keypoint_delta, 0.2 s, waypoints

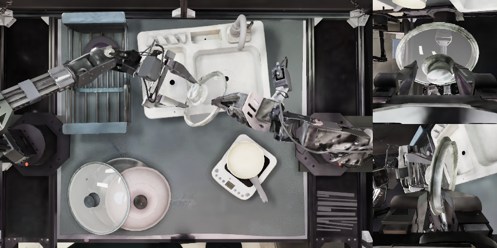R 79 670 60, -72 60 34, 53 80 -29, 15. L 13 716 88, 90 19 -39, 38 7 92, 55. Camera 959, 1 100 2, 100 -1 0

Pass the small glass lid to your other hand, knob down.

R496504497509515491494491501 L501498499502499506500497497
